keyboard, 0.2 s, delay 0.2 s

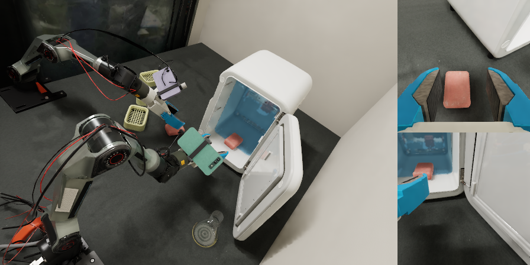R 251 668 614, 67 33 66, 70 0 -72, 85. L 97 693 753, 69 67 28, 41 -3 -91, 65. Camera 786, 19 69 70, 96 -27 0

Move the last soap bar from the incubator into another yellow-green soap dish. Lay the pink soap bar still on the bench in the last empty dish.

R> x1 L> f1
